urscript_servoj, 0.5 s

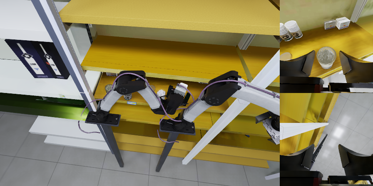R joints -106 102 95 -63 -26 -34, -51 -608 176, 34 -40 -85, -90 -42 -16, 78. L joints -85 122 61 51 -62 -9, 192 -234 96, 92 -37 -9, -38 -93 -2, 77. Camera -421 -54 841, 61 8 -79, 12 -99 0
servoj([-1.8516, 1.7871, 1.6516, -1.0995, -0.4497, -0.5947]) # right
rq_move(26) # right
servoj([-1.4774, 2.1365, 1.0627, 0.8820, -1.0875, -0.1540]) # left
rq_move(29) # left

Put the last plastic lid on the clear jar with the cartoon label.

servoj([-1.4921, 2.0306, 0.9770, 1.0192, -1.1712, -0.0932]) # left
rq_move(27) # left
